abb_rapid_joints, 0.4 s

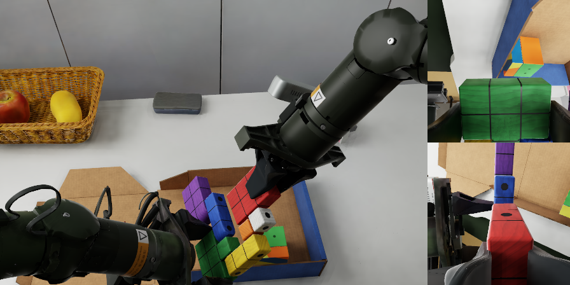R joints 36 86 -65 30 60 10, 204 -32 244, -9 53 -85, 23 -82 -53, 23. L joints -51 75 -25 92 -18 110, 150 34 140, 18 -69 -70, 98 22 4, 71. Camera -85 41 652, 66 -3 -75, -5 -100 0
T_ROB_R: MoveAbsJ [36.4,86.3,-65.1,30.1,60.4,10.0], vmax, fine, tool0;
T_ROB_R: g_MoveTo 22.9;
T_ROB_L: MoveAbsJ [-50.9,75.5,-25.2,92.4,-17.9,109.6], vmax, fine, tool0;
T_ROB_L: g_MoveTo 70.9;

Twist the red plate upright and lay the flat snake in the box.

T_ROB_R: MoveAbsJ [36.8,85.7,-64.9,31.5,58.6,11.6], vmax, fine, tool0;
T_ROB_R: g_MoveTo 56.2;
T_ROB_L: MoveAbsJ [-50.9,75.4,-25.5,92.9,-17.5,108.5], vmax, fine, tool0;
T_ROB_L: g_MoveTo 54.6;
